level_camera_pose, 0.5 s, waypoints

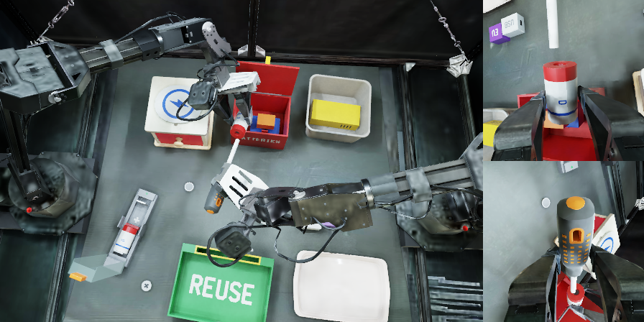R -30 719 175, -58 75 31, -63 -66 42, 29. L 8 771 341, 32 76 -56, -88 45 12, 32. Camera 923, 1 95 30, 100 -1 0
R492680294442575531437434542029 L502693335532576444412545512032

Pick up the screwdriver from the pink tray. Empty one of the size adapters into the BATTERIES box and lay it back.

R492677294440574531439433542016 L503691336534576444412547511020
